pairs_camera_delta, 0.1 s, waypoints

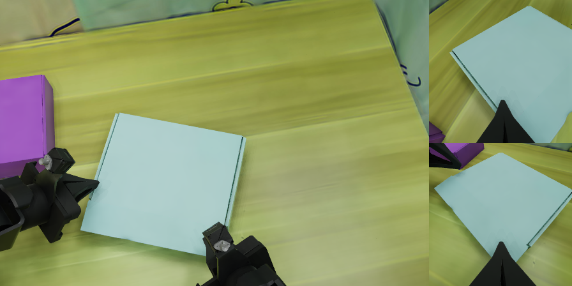R -8 147 697, -46 -39 80, 83 -51 23, 0. L -188 66 737, 62 -20 76, 62 72 -32, 0. Camera 775, 0 -41 -91

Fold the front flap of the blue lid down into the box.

R: position x=-7 y=+2 z=+1 rotation rx=+0.1 ry=+0.7 rz=+0.2 | L: position x=-7 y=-12 z=+4 rotation rx=+0.3 ry=-0.1 rz=-0.9
